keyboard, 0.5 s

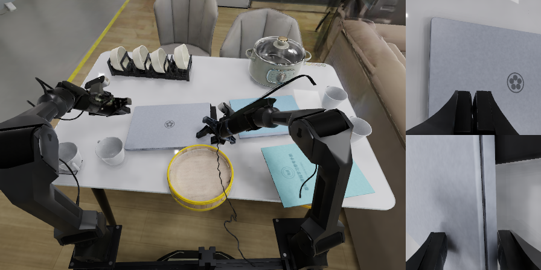R 21 657 484, -71 69 15, 69 72 -3, 38. L -263 561 527, 38 78 51, 91 -41 -6, 0. Camera 695, 1 80 60, 100 -2 0

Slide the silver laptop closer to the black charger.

R> d2 f2 s1 x7
